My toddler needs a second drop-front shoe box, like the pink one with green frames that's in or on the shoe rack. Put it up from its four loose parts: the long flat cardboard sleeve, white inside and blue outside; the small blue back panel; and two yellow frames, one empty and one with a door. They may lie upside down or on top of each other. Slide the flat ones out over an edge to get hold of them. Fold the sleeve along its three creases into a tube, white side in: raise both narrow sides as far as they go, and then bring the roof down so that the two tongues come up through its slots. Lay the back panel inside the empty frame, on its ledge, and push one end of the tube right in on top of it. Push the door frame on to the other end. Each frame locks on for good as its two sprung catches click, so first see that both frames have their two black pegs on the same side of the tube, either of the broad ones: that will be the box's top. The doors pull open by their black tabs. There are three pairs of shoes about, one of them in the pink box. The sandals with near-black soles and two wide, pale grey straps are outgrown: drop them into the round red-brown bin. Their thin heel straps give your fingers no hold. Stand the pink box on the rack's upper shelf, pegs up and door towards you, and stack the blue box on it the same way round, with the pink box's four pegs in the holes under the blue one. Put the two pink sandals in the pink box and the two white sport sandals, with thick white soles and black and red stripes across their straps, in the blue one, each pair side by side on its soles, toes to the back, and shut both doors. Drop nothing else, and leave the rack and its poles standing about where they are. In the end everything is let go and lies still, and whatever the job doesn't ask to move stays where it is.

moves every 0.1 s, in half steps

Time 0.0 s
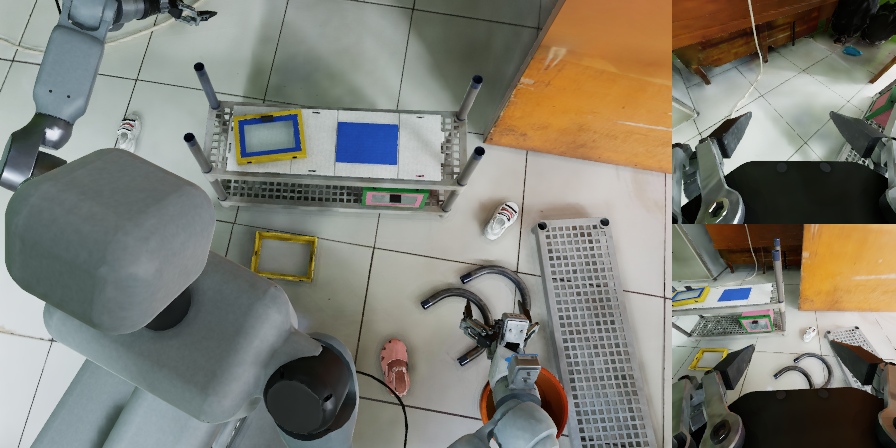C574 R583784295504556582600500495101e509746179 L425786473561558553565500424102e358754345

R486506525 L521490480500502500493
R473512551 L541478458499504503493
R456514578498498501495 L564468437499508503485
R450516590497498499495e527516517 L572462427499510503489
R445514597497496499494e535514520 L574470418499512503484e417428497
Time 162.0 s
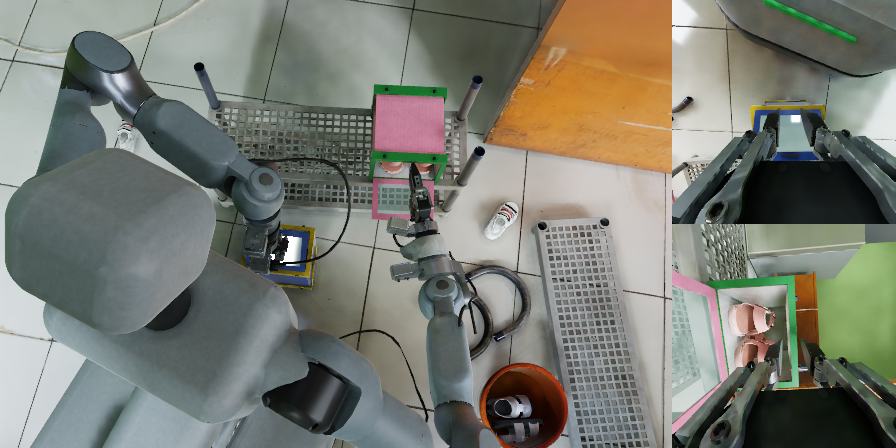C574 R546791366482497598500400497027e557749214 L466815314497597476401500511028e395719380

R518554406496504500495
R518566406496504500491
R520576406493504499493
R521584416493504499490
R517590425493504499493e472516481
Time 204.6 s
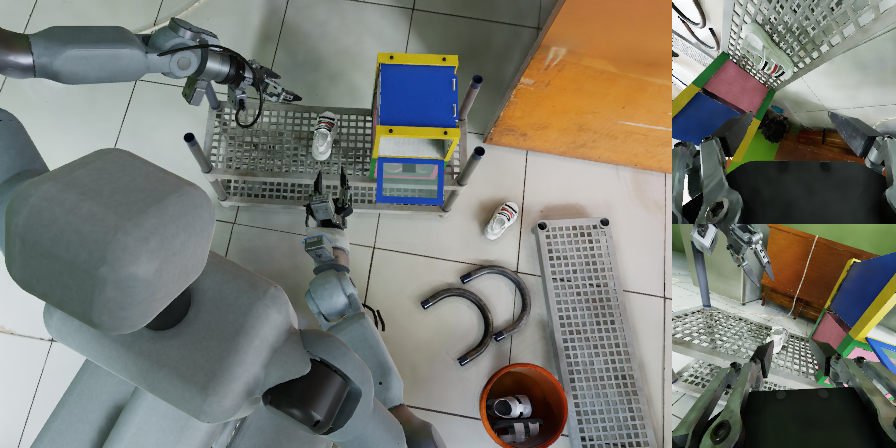C574 R499796368499523597595470508052e539764214 L479787412568571516445536576099e353691368

R457570539482518543500e400566526
R466562534484516538500
R476552527486514530500
R484536520491510521500
R490526515492506515500
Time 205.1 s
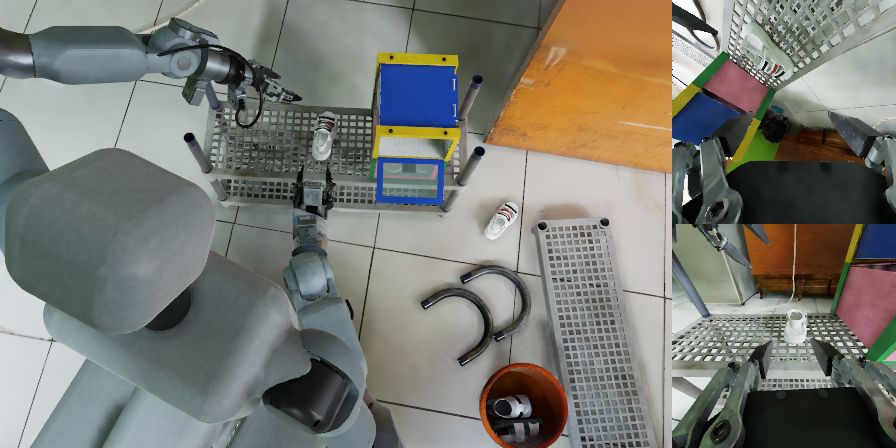C574 R491809375502534594600498499054e521775219 L479787412568571516445536576099e353691368

R499514507495504507500
R502504504
hold
hold
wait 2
R507508512500498500500
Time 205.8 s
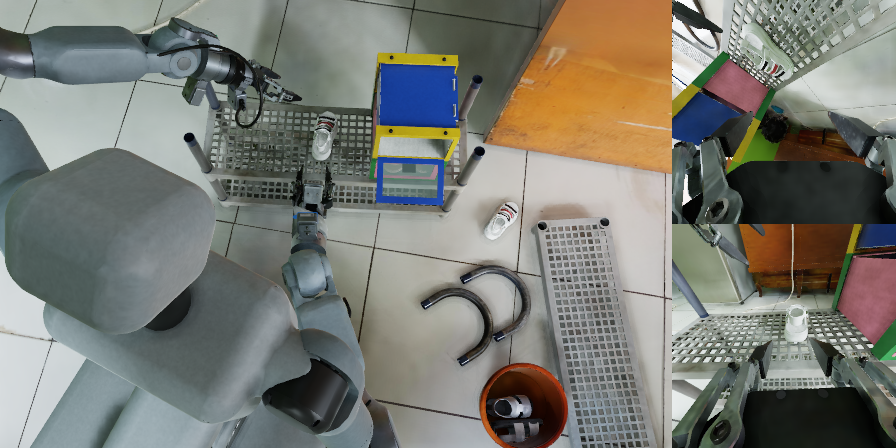C574 R490810376502536593600500498054e520776221 L479787412568571516445536576099e353691368

R512516523
R515522533500496500500
R513522536
R513518536
R509512534
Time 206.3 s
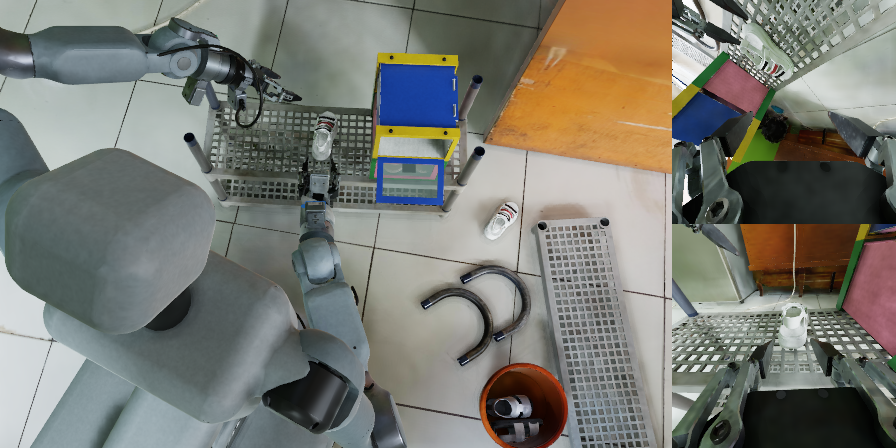C574 R493815384500536593600500500054e521777227 L479787412568571516445536576099e353691368

R506510528
R506508524
R504506516
R502504512
R501502506500500500460
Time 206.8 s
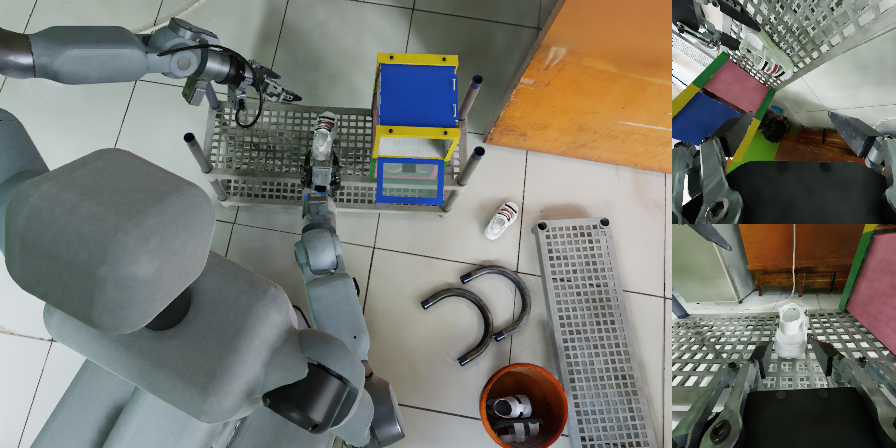C574 R494816389500536593600500500050e520779232 L479787412568571516445536576099e353691368

R499502503500500500460
R500500500500500500460
R500500500500500500460
R500500500500500500460
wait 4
R499486494
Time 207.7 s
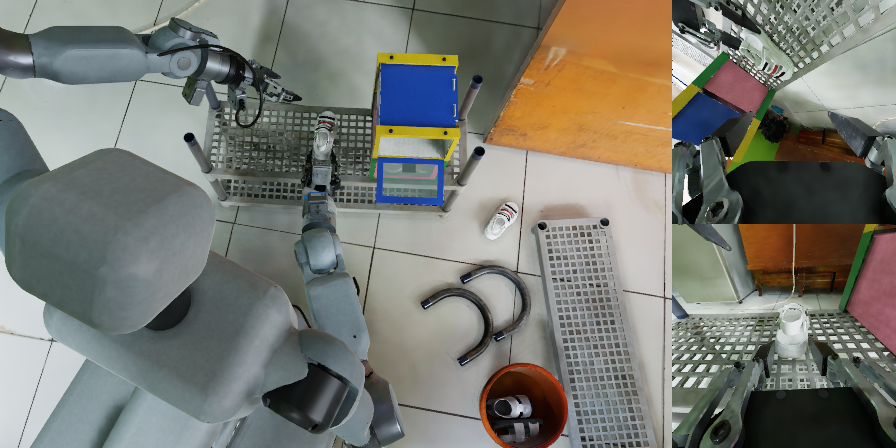C574 R494816389500536593600500500047e521778231 L479787412568571516445536576099e353691368

R500472487
R503458467503496501490
R508452451505494502490
R514452436507492501490
R512450430507492501490
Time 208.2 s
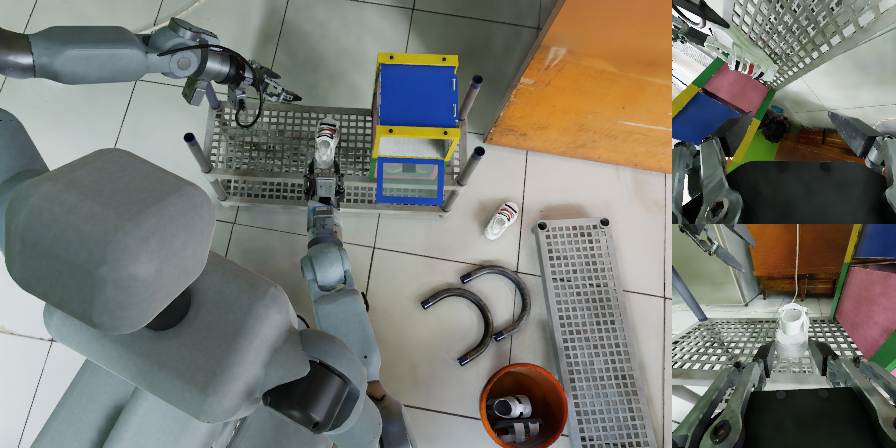C574 R496807378496533594600500504047e527773221 L479787412568571516445536576099e353691368

R514452424507492501490
R511452424509490500490
R516454424509492500490
R519454424507492501490e530434425
R519452424507494501490e529428428
